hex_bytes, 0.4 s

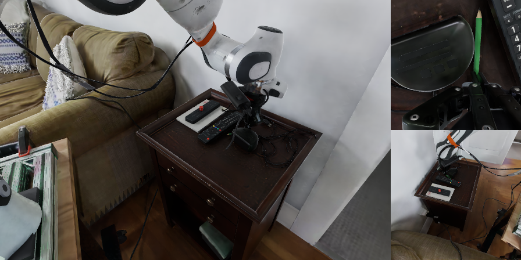R 177 509 607, -2 100 -1, -27 0 96, 5. Camera 522, -2 64 77, 100 3 0

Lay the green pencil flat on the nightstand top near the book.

83B7EF730800800800FFF
